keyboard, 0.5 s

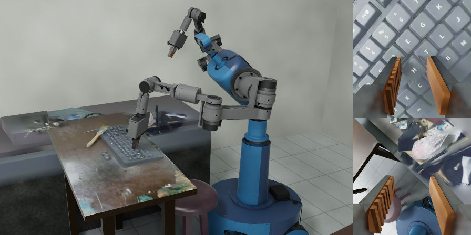R -38 474 2442, -45 89 -10, 37 29 88, 30. L -191 742 1665, -20 98 7, 33 0 94, 21. Base. Camera 784, 0 34 94, 100 0 0

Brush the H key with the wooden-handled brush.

R> x2 L> f4 x4
